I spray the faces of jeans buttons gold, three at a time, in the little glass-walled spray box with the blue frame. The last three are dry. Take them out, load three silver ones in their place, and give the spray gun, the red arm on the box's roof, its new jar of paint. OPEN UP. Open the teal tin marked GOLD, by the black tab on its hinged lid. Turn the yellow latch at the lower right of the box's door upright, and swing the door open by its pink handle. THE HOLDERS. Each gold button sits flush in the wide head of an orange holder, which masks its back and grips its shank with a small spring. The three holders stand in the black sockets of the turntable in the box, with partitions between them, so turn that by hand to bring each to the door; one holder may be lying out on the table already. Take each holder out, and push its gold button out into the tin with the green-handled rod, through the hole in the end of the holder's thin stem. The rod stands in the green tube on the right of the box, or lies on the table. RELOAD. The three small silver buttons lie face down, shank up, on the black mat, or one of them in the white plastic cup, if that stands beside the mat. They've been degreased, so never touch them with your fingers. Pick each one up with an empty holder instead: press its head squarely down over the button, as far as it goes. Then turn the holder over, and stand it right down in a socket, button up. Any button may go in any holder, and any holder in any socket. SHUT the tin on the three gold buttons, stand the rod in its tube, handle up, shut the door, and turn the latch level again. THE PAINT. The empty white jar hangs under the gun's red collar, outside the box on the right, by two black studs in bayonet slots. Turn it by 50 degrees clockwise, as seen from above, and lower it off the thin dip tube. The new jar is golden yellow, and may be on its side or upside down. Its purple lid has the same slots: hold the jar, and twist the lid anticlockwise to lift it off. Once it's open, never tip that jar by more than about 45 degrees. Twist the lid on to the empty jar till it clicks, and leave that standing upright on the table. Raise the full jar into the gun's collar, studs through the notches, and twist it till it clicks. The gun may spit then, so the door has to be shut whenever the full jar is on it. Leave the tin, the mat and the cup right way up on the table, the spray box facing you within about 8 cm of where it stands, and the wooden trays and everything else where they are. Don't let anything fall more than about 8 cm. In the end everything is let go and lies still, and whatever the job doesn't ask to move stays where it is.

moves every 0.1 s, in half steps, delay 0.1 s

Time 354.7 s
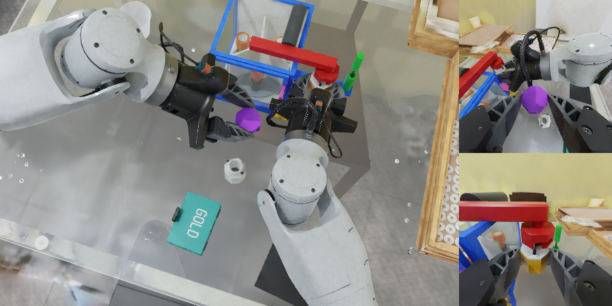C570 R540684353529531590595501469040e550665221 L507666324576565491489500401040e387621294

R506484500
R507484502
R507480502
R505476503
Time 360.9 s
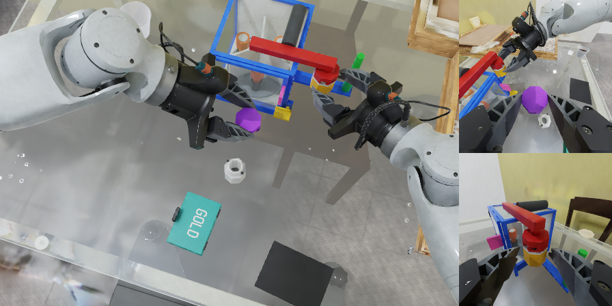C570 R541678350446533577582499558056e581642222 L507666324576565491489500401040e387621294

R515458436
R514474454
R507496481
R501504498
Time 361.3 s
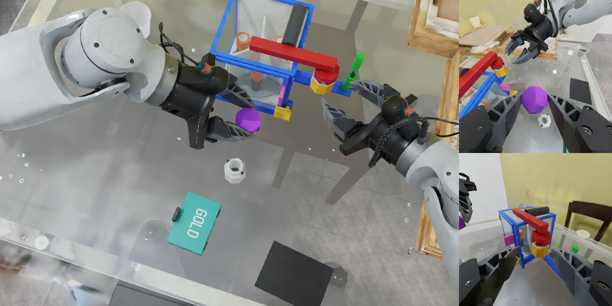C570 R544672341446533577582498558056e586637213 L507666324576565491489500401040e387621294

R504502501
R504500501
R504500501
R504500501
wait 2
R457550473497492497500e492512492
R353644400492474492500e474536474
R364622409489476497500e477532477
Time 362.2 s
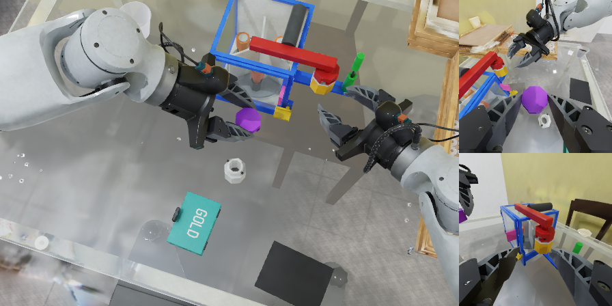C570 R538680337444535575579495561056e585639212 L507666324576565491489500401040e387621294

R324622369488470503500e469538469
R338592375499472502500e470534469
R379564403492480508500e477524477
R470512475
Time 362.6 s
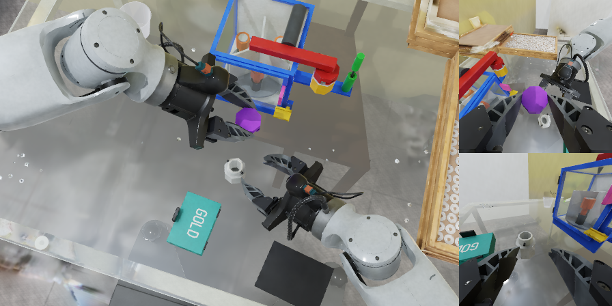C570 R508702313432539562567499575056e580645207 L507666324576565491489500401040e387621294

hold
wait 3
L496510499500498500490e496504495
L486536496500492500490e484512482
L474566491499484498490e471520463
